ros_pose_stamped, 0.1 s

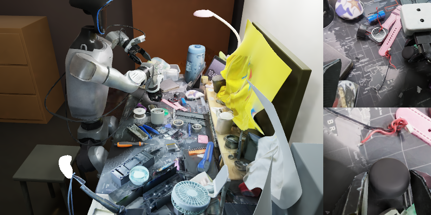R 222 180 28, 11 44 -89, 96 -28 -2, 31. L 163 278 189, 76 -34 -56, -37 -93 6, 82. Camera 317 -918 644, -5 86 -51, 100 6 0
right_pose: {position: {x: 0.2218, y: 0.1805, z: 0.0282}, orientation: {x: -0.779, y: -0.582, z: -0.180, w: 0.150}}
right_gripper: {position: 0.0312}
left_pose: {position: {x: 0.1629, y: 0.2780, z: 0.1887}, orientation: {x: 0.869, y: -0.153, z: 0.456, w: 0.115}}
left_gripper: {position: 0.0822}

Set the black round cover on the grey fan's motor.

right_pose: {position: {x: 0.2233, y: 0.1858, z: 0.0252}, orientation: {x: -0.763, y: -0.598, z: -0.189, w: 0.157}}
right_gripper: {position: 0.0213}
left_pose: {position: {x: 0.1630, y: 0.2781, z: 0.1888}, orientation: {x: 0.869, y: -0.153, z: 0.456, w: 0.115}}
